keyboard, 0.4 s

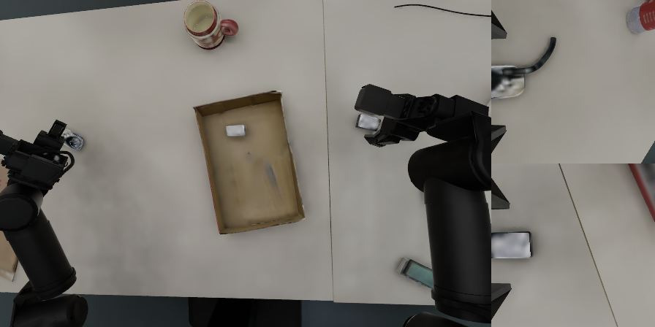R 223 682 79, -23 97 8, 29 -1 96, 75. L -621 668 41, -52 79 33, 54 0 84, 84. Camera 739, -13 99 -3, 99 13 0

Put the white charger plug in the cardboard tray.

R> a4 f21 x15
